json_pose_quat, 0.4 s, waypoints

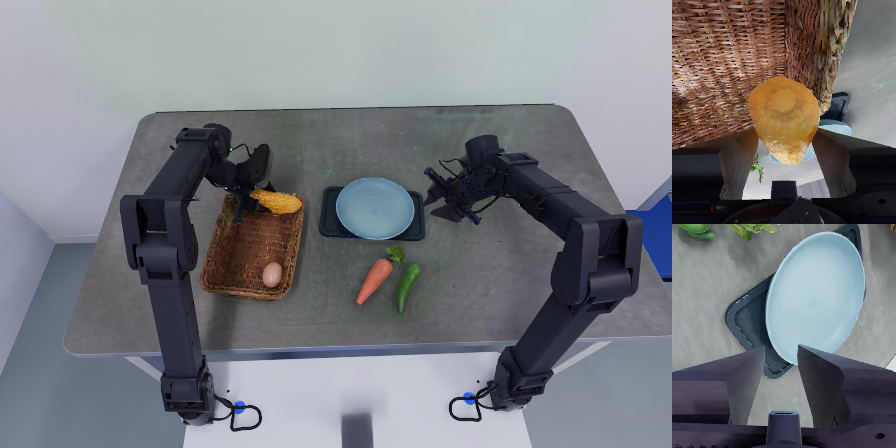R 391 -194 123, 30 47 -83, 46 70 55, 26. L 430 176 114, 7 -59 -81, 96 -20 22, 45. Camera -163 44 877, 56 -2 -83, -4 -100 0
{"right": {"position": [0.391, -0.194, 0.123], "rotation": [0.079, 0.274, 0.917, 0.278], "gripper": 0.026}, "left": {"position": [0.430, 0.176, 0.114], "rotation": [0.267, 0.757, 0.575, -0.160], "gripper": 0.045}}

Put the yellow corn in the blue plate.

{"right": {"rotation": [0.079, 0.274, 0.917, 0.277]}, "left": {"position": [0.462, 0.023, 0.111], "rotation": [0.290, 0.635, 0.709, -0.102], "gripper": 0.000}}
